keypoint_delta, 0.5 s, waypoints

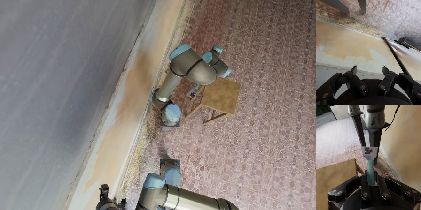R 365 1202 513, -25 82 -52, -82 11 56, 26. L -280 805 -267, -50 87 0, -3 -2 -100, 87. Camera 1302, 0 97 25, 100 0 0

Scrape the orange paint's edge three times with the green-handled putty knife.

R335460487507515528554515503 L500500500500500496500500505
